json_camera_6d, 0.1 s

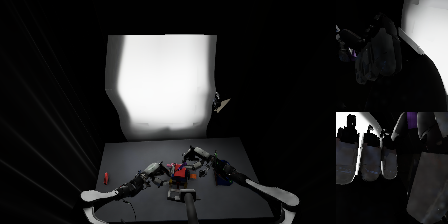R 98 301 924, -92 30 -26, 40 74 -55, 12, tips 31 93 73, 33 55 78, 25 75 10, 40 75 -2, 55 74 -17. L 2 408 986, 94 15 -32, 32 -73 60, 24, tips 35 -99 69, 35 -48 71, 16 -73 11, 31 -72 -3, 44 -72 -18. Camera 1193, -2 -71 -71
{"right": {"position": [0.098, 0.301, 0.924], "rotation": [-0.029, 0.606, 0.795, 0.402, 0.735, -0.545], "gripper": 0.012, "thumb": [0.031, 0.093, 0.073], "index": [0.033, 0.055, 0.078], "middle": [0.025, 0.075, 0.010], "ring": [0.040, 0.075, -0.002], "little": [0.055, 0.074, -0.017]}, "left": {"position": [0.002, 0.408, 0.986], "rotation": [0.142, 0.662, 0.736, 0.322, -0.734, 0.598], "gripper": 0.024, "thumb": [0.035, -0.099, 0.069], "index": [0.035, -0.048, 0.071], "middle": [0.016, -0.073, 0.011], "ring": [0.031, -0.072, -0.003], "little": [0.044, -0.072, -0.018]}}

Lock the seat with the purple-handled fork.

{"right": {"position": [0.112, 0.302, 0.925], "rotation": [-0.023, 0.671, 0.741, 0.337, 0.703, -0.626], "gripper": 0.000, "thumb": [0.031, 0.093, 0.073], "index": [0.033, 0.055, 0.078], "middle": [0.025, 0.075, 0.010], "ring": [0.040, 0.075, -0.002], "little": [0.055, 0.074, -0.017]}, "left": {"position": [0.018, 0.435, 0.995], "rotation": [0.165, 0.640, 0.751, 0.330, -0.753, 0.569], "gripper": 0.031, "thumb": [0.035, -0.098, 0.069], "index": [0.035, -0.048, 0.071], "middle": [0.016, -0.073, 0.011], "ring": [0.030, -0.072, -0.004], "little": [0.044, -0.072, -0.018]}}
